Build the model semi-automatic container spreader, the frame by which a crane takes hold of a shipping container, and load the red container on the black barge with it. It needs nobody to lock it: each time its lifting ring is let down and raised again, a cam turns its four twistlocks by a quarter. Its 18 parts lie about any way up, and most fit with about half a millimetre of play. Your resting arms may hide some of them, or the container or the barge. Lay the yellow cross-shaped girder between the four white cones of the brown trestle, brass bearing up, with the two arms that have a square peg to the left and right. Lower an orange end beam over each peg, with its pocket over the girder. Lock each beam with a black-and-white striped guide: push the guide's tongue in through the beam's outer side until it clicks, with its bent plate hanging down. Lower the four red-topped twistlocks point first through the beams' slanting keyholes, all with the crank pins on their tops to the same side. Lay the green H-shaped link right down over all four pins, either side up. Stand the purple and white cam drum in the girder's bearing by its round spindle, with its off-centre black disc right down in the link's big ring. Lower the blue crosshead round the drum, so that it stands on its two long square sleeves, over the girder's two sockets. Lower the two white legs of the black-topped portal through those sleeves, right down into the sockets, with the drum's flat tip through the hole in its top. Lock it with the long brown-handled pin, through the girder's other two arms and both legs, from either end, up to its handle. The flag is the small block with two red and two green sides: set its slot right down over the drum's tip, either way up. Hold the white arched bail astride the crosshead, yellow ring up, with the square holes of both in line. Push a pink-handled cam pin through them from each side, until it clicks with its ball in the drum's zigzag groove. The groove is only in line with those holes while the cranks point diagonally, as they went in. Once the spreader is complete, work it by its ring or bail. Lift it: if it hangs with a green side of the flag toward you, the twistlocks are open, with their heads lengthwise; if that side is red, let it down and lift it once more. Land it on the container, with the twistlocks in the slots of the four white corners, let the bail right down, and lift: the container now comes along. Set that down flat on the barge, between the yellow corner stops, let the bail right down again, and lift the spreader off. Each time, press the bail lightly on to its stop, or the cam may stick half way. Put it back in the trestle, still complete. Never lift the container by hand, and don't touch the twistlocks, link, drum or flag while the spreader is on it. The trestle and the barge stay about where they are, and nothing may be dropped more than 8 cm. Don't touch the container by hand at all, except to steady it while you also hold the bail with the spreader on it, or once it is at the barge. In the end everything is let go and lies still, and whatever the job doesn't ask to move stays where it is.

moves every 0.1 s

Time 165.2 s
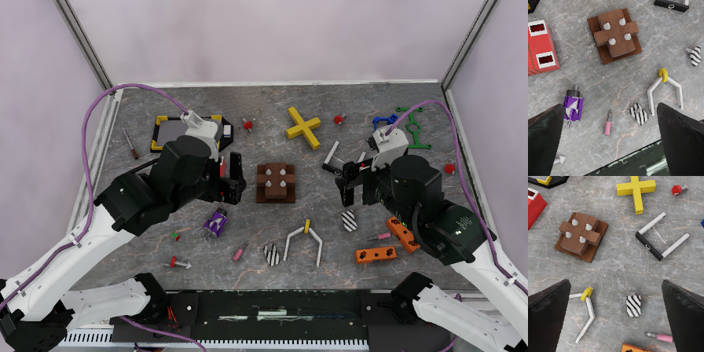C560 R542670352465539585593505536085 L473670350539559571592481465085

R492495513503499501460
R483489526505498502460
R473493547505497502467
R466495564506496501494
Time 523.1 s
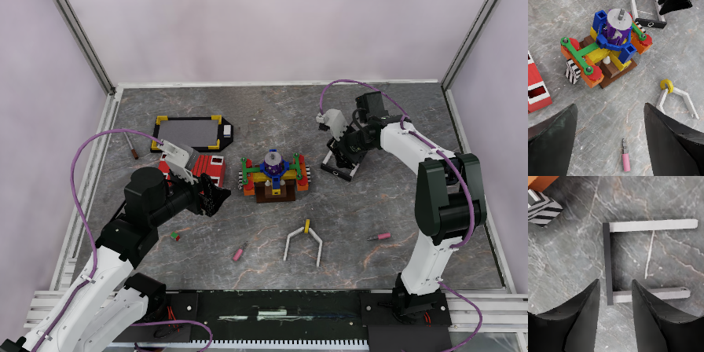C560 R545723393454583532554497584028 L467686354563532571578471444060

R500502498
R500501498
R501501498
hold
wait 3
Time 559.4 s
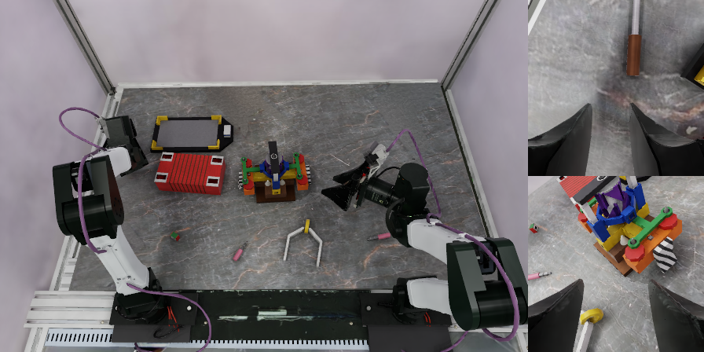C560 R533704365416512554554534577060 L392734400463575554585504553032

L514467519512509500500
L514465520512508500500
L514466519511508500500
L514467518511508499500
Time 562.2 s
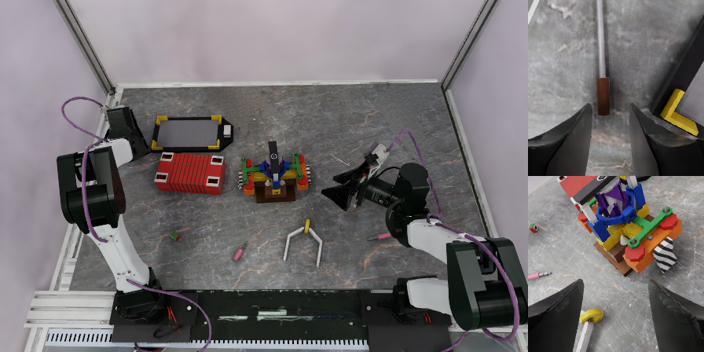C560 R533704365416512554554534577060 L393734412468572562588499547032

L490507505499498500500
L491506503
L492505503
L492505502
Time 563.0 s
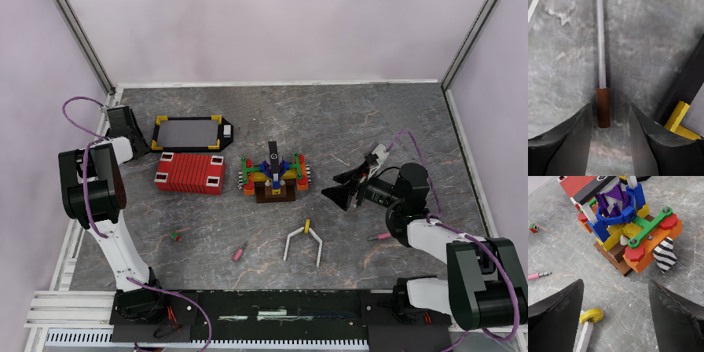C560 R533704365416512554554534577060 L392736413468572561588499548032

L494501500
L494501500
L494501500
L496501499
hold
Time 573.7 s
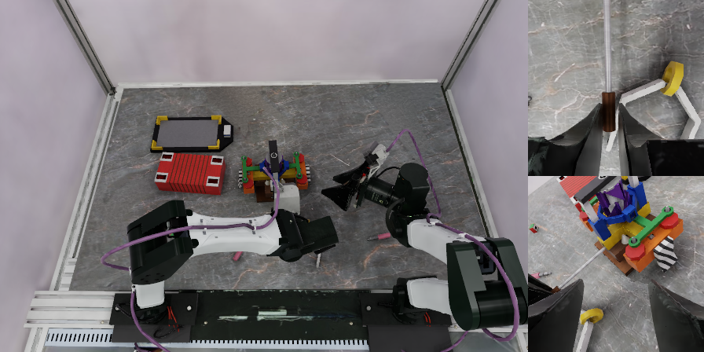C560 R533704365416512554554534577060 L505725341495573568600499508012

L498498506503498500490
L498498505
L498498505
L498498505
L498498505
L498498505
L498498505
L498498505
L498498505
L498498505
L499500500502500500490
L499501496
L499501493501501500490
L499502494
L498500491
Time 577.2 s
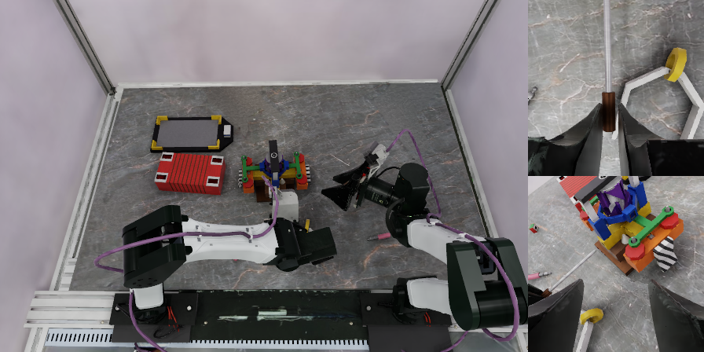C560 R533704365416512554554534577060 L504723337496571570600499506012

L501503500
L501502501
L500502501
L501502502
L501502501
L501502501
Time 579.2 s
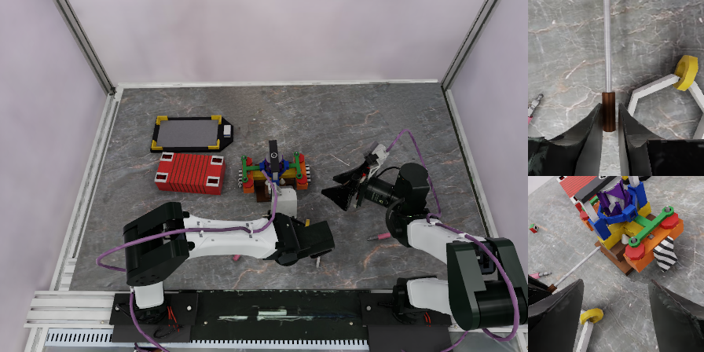C560 R533704365416512554554534577060 L502725340494572569600502506012

L503495500
L502495500
L501495499
L500496500
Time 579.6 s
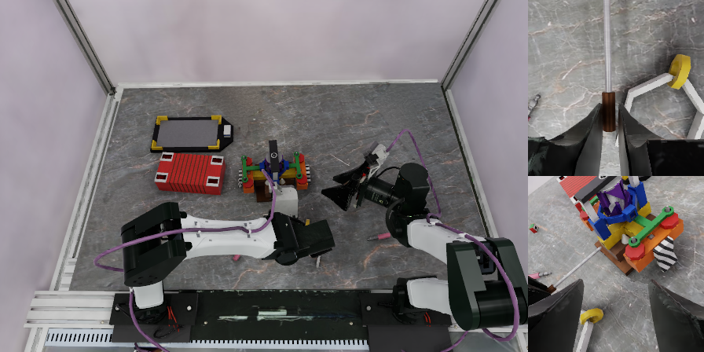C560 R533704365416512554554534577060 L503724340497572569600500504012

L498499499
L498502499
L498502499
hold
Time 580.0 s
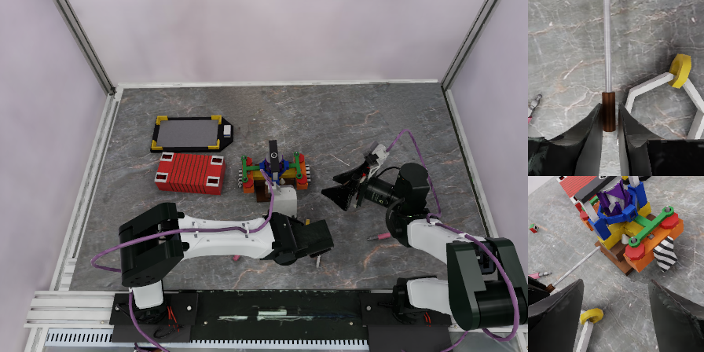C560 R533704365416512554554534577060 L503724340497572569600500504012

hold
hold
L499502500
L498503499499500501490
L498502500
L499502500
L499502500
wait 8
L500501503500499500490
L501501506500498500490
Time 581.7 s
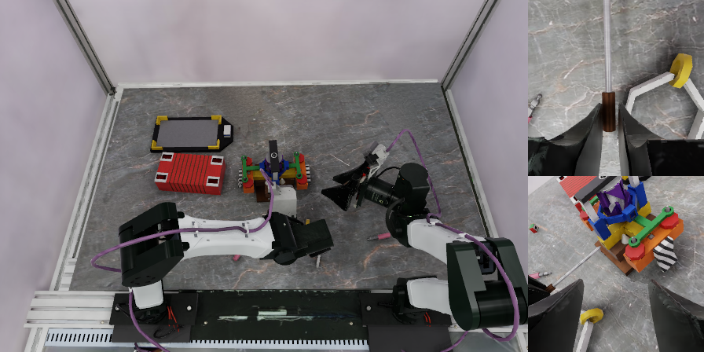C560 R533704365416512554554534577060 L502724340497573569600500505012

L501500506
L503500507500498500490
L505500508500498499490
L505500507
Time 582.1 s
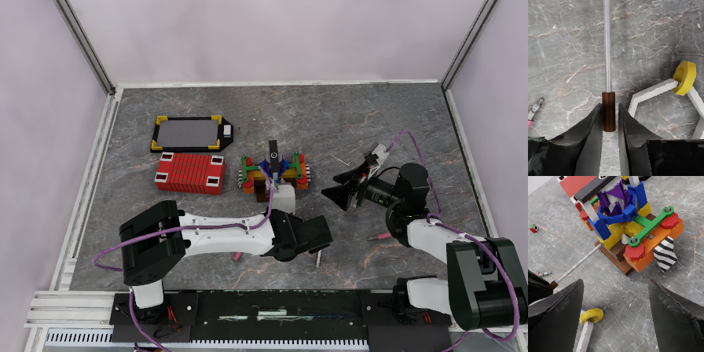C560 R533704365416512554554534577060 L502724341495573568600501506012

L506499509501498499490
L506499510502497499490
L505498510502497499490
L504498508502498499490
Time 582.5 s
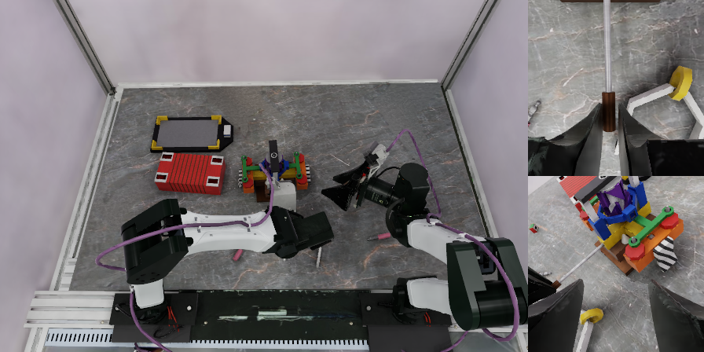C560 R533704365416512554554534577060 L503724343495573568600500507012

L503499505
L503499505
L503499505
L503499505
L503499505
L502499504
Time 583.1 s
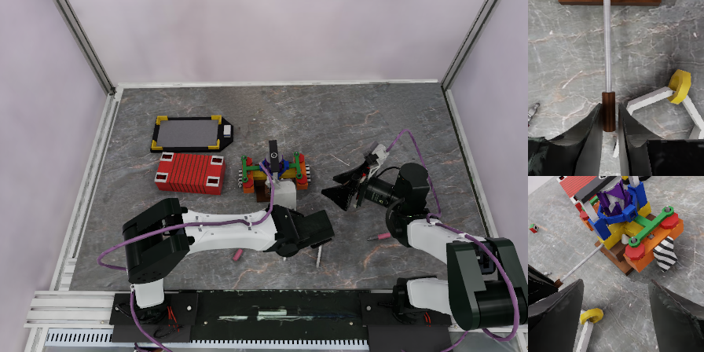C560 R533704365416512554554534577060 L503724344494573568600500508012

L502499502
L502499501
L502499501
L502498501
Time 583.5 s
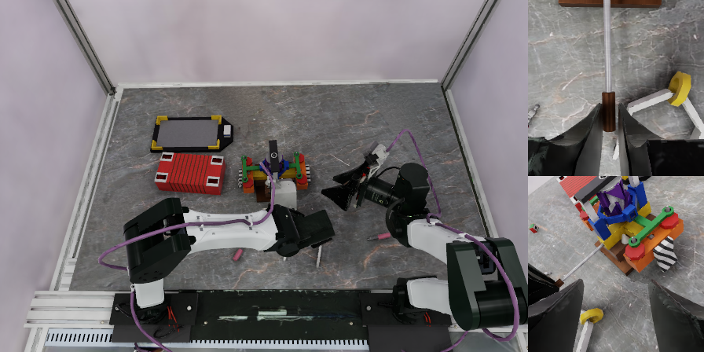C560 R533704365416512554554534577060 L503724344494573568600500509012

L502498500
L501498500
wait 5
L502499502502501499490
L504500504503502498490
L504500508503502498490
L503500511502502498490
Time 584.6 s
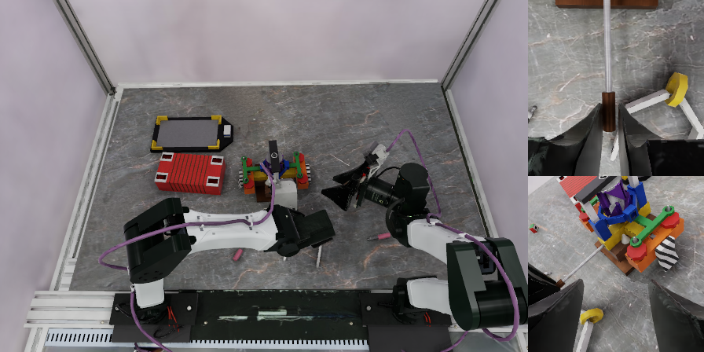C560 R533704365416512554554534577060 L504724344495573569600500508012

L501500515
L500500517
L500500518
L500500516
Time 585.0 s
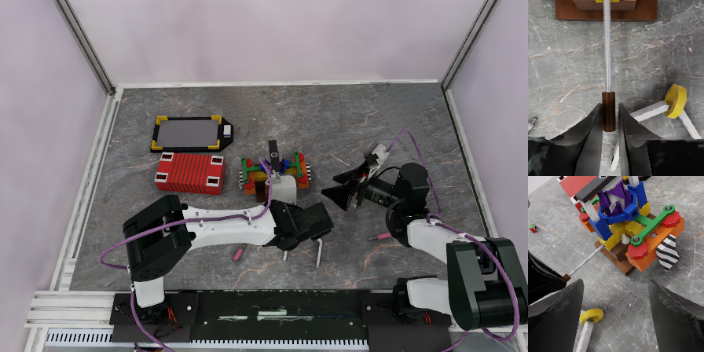C560 R533704365416512554554534577060 L503724348495572569600499508012

L500500516
L500501515
L500501512
L500501512
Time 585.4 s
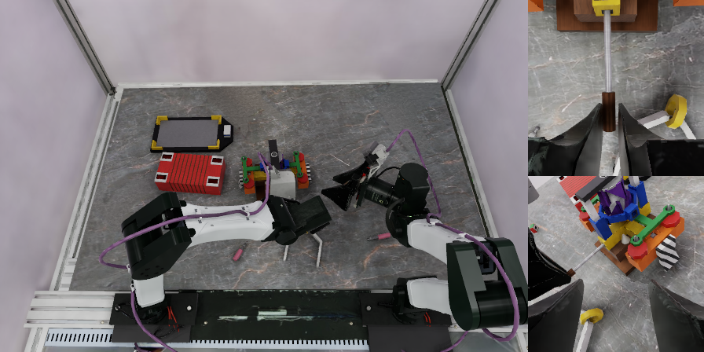C560 R533704365416512554554534577060 L503724351495572569600499507012

L500501513502500499490
L499502512501500500490
L497502512
L497501510
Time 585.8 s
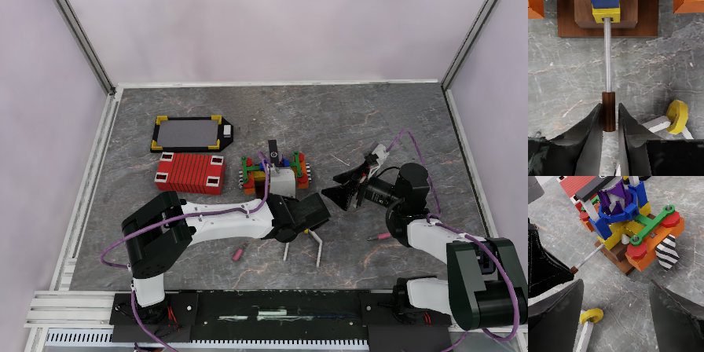C560 R533704365416512554554534577060 L503724352495572569600500507012

L498501509
L498501508
L499502505
L499501505
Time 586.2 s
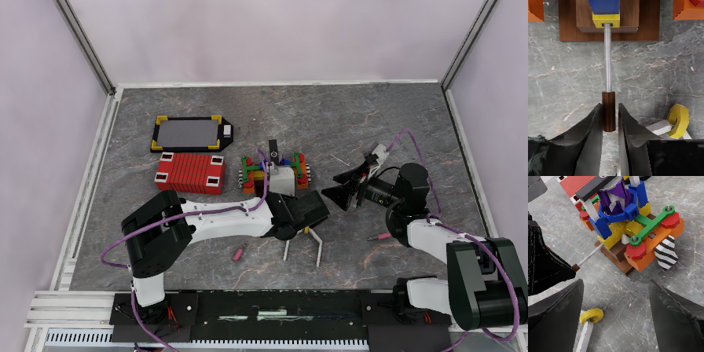C560 R533704365416512554554534577060 L502724353495572569600500507012

L499501505
L499502504
L499502502
hold
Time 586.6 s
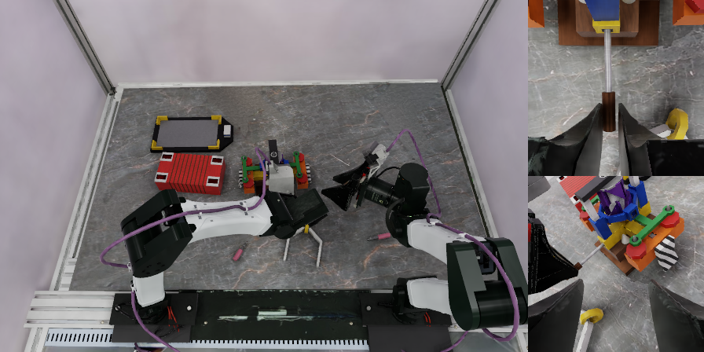C560 R533704365416512554554534577060 L502724355496572569600499507012

hold
hold
hold
L501499504501500500490
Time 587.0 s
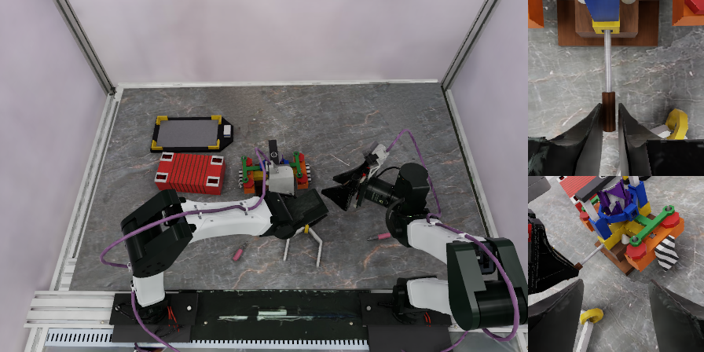C560 R533704365416512554554534577060 L502725355496572570600499507012

L503498509502501499490
L502499512
L502499514
L502499513
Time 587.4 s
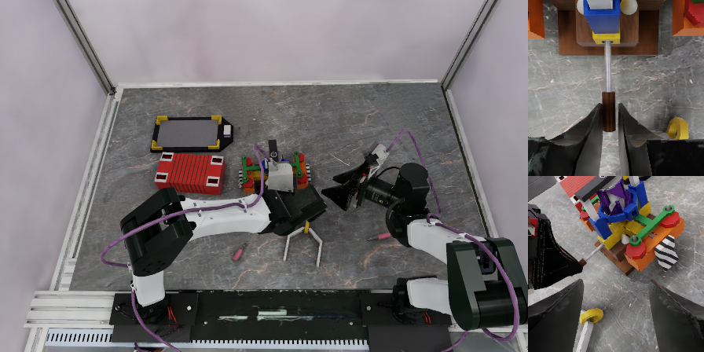C560 R533704365416512554554534577060 L502725357496571570600499507012

L502499512
L502499511501500500490
L502498511
L502498511
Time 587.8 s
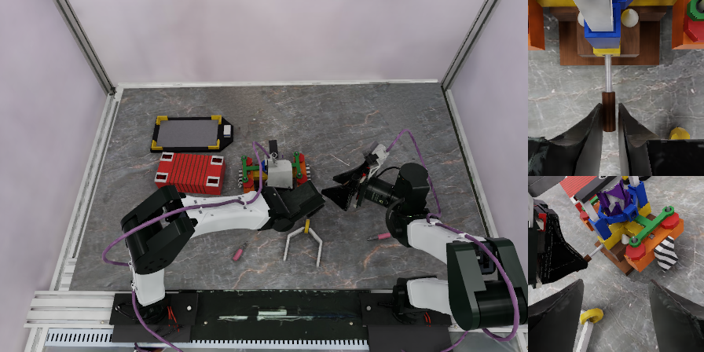C560 R533704365416512554554534577060 L501725360496570571600499506012

L502497511
L501497510499499500490
L500498509
L501498506
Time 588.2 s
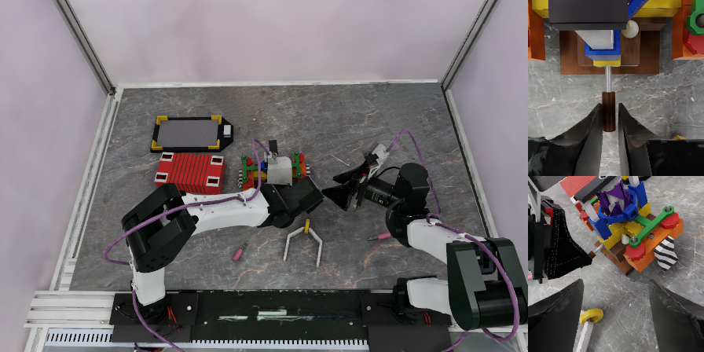C560 R533704365416512554554534577060 L501725362496570571600499506012

L501497504
L501498503
L501498502
L501497502
L501497502
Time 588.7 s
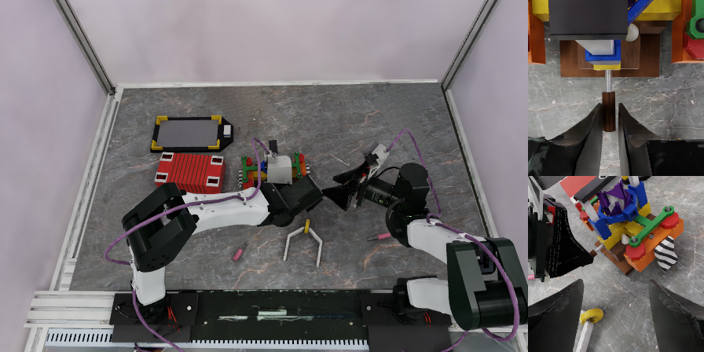C560 R533704365416512554554534577060 L501725363496570571600499507012

L501498501
L501498500
L501498500
L501498499
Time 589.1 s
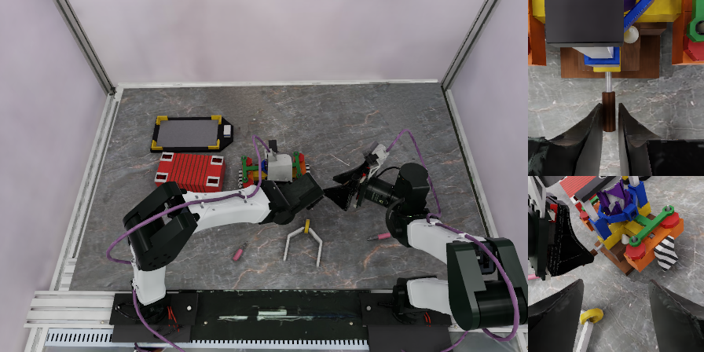C560 R533704365416512554554534577060 L501725364495571570600500507012

hold
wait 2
L501500504
L500501507499500500490
L500501508
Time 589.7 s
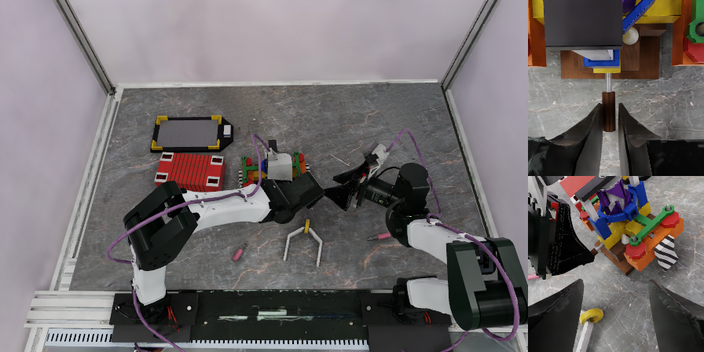C560 R533704365416512554554534577060 L501725364495571570600500507012

L500501510
L500501510
L500501509
L499502510
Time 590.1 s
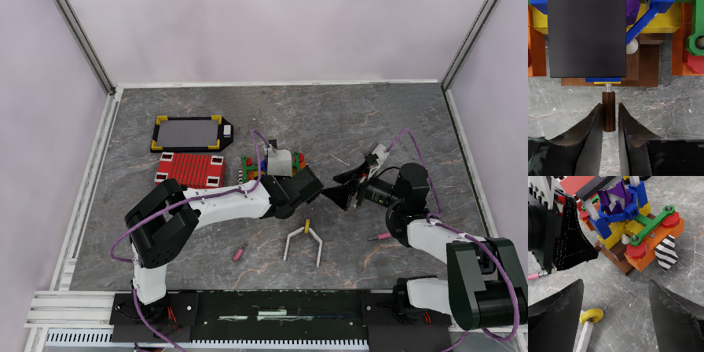C560 R533704365416512554554534577060 L501725366495572569600500508012

L498502509
L499502508
L499502507
L499502506
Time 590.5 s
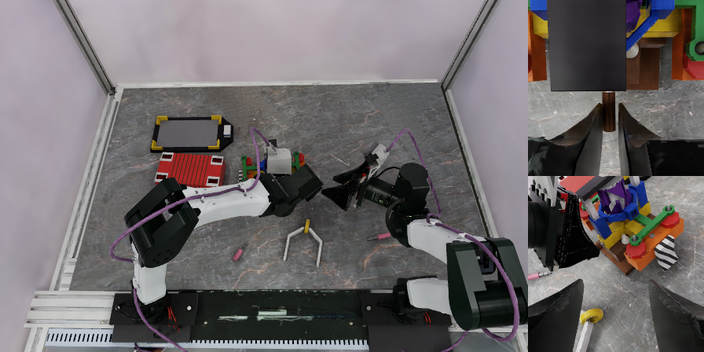C560 R533704365416512554554534577060 L501724367495572569600500507012

L500502505
L500502505
L500502505
L500502505
L500502503
